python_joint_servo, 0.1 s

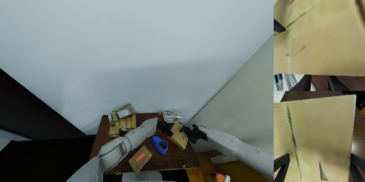R joints -6 -70 48 103 -137 -5 -43, 411 -389 137, 25 9 -96, -72 -65 -25, 89. L joints 31 5 -67 -60 -39 -25 36, 466 -274 108, -7 -76 -65, -51 59 -63, 22. Torso joints -100. Base. Camera 156 61 932, 74 0 -67, 0 -100 0
right.servo_j([-0.113, -1.227, 0.830, 1.793, -2.398, -0.080, -0.747])
right.gripper.move(0.089)
left.servo_j([0.536, 0.084, -1.172, -1.042, -0.678, -0.430, 0.622])
left.gripper.move(0.022)
torso.move(-0.100)
base.move(0.000, 0.000, 0.000)

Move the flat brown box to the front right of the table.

right.servo_j([-0.093, -1.190, 0.850, 1.760, -2.383, -0.070, -0.727])
left.servo_j([0.537, 0.065, -1.191, -0.972, -0.706, -0.475, 0.573])
left.gripper.move(0.023)
